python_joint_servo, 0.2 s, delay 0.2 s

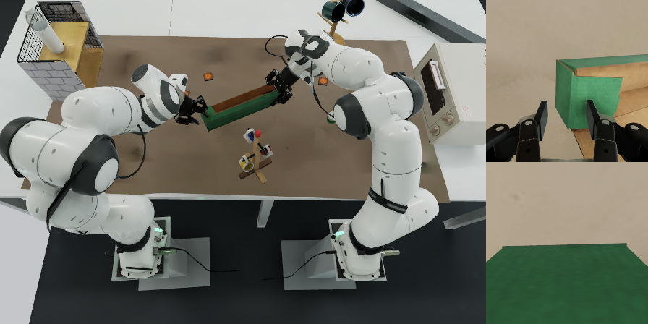R joints 24 35 -9 -96 52 112 54, 571 -76 12, -28 61 -75, -91 -41 1, 81. L joints -2 -8 -24 -148 -49 147 -9, 435 195 59, 9 -43 -90, 44 -79 42, 46. Camera -203 21 1079, 40 0 -92, 1 -100 0
right.servo_j([0.413, 0.619, -0.163, -1.671, 0.910, 1.957, 0.935])
right.gripper.move(0.081)
left.servo_j([-0.032, -0.145, -0.417, -2.578, -0.856, 2.566, -0.165])
left.gripper.move(0.046)

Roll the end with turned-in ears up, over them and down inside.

right.servo_j([0.417, 0.604, -0.159, -1.678, 0.911, 1.964, 0.946])
right.gripper.move(0.082)
left.servo_j([-0.031, -0.077, -0.454, -2.507, -0.679, 2.585, -0.338])
left.gripper.move(0.045)
